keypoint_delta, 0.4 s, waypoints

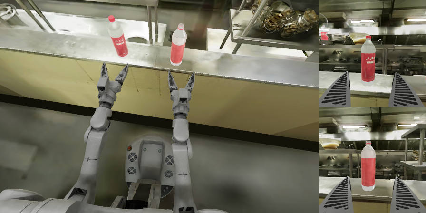R 114 617 455, 7 0 100, 100 0 -7, 118. L -243 616 511, 9 0 100, 100 0 -9, 119. Base. Camera 747, 0 92 39, 100 0 0

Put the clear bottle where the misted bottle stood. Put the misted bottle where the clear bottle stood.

R500500500501500500501501500 L500500500500500500500500500 B519504498
